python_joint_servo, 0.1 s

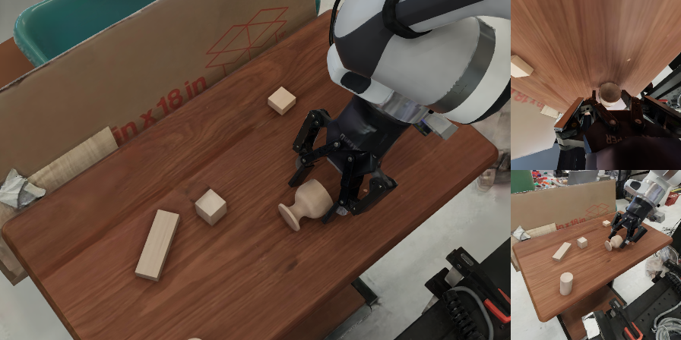R joints -34 34 21 -121 36 137 -136, 526 -9 26, -1 59 -80, -100 -1 0, 62. Camera 259 283 822, 38 -28 -88, -60 -80 0
arm.servo_j([-0.590, 0.586, 0.362, -2.118, 0.631, 2.396, -2.377])
arm.gripper.move(0.062)

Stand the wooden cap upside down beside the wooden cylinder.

arm.servo_j([-0.564, 0.508, 0.354, -2.155, 0.607, 2.396, -2.321])
arm.gripper.move(0.076)
